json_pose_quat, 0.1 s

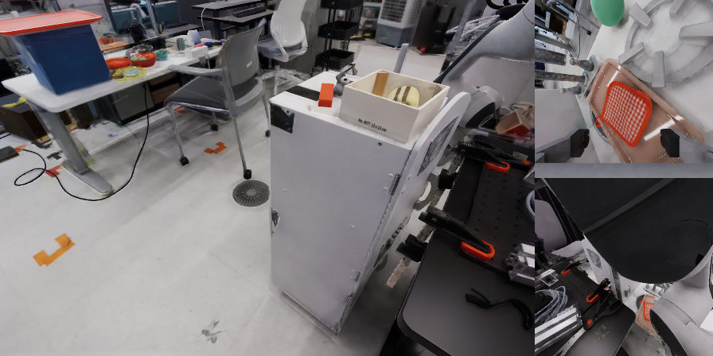R 461 -337 -307, 38 45 -81, -52 -62 -59, 78. Camera 360 537 239, 50 -57 -65, -75 -66 -1
{"arm": {"position": [0.461, -0.337, -0.307], "rotation": [0.292, -0.893, 0.325, -0.105], "gripper": 0.078}}

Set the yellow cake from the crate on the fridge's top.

{"arm": {"position": [0.460, -0.338, -0.291], "rotation": [0.290, -0.894, 0.326, -0.105]}}
